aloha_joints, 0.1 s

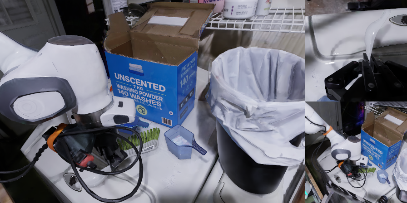R joints -15 -9 -16 -155 -6 148 -23, 346 -203 27, -1 -1 -100, 3 100 -1, 10. Camera 195 -501 443, 62 54 -57, 61 -79 -8
[-0.268, -0.156, -0.274, -2.714, -0.101, 2.578, -0.410, 0.11]

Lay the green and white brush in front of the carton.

[-0.254, -0.113, -0.278, -2.684, -0.065, 2.595, -0.433, 0.00]
